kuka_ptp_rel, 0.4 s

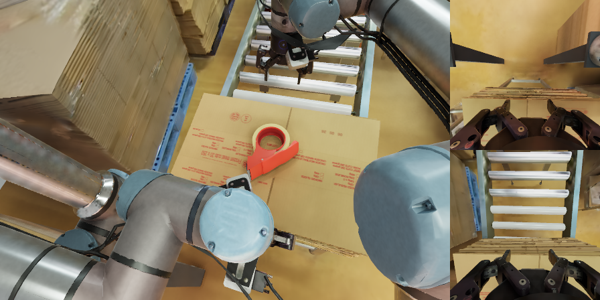R joints 117 -49 56 -92 -88 -151, 596 67 1035, -10 -1 -100, -2 -100 1, 87. L joints -2 -105 126 -111 -82 -91, 161 38 1038, 15 -1 -99, 1 100 -1, 87. Camera 70 -5 1616, 41 26 -87, 29 -95 -15

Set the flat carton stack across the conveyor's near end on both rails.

END
